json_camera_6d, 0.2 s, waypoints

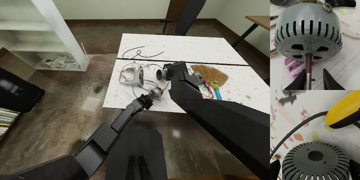R 279 -149 746, -22 7 97, 15 99 -4, 99. L 123 71 625, 62 -14 77, 63 67 -39, 23. Base. Camera 620, 1 -51 -86
{"right": {"position": [0.279, -0.149, 0.746], "rotation": [0.965, -0.135, 0.225, 0.147, 0.988, -0.037], "gripper": 0.099}, "left": {"position": [0.123, 0.071, 0.625], "rotation": [0.460, -0.729, -0.507, 0.635, 0.669, -0.386], "gripper": 0.023}, "base": [0.000, 0.000, 0.000]}

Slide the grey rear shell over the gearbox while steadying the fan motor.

{"right": {"position": [0.279, -0.148, 0.750], "rotation": [0.965, -0.135, 0.225, 0.147, 0.988, -0.037], "gripper": 0.099}, "left": {"position": [0.123, 0.071, 0.625], "rotation": [0.460, -0.729, -0.507, 0.635, 0.669, -0.386], "gripper": 0.023}, "base": [0.000, 0.000, 0.000]}
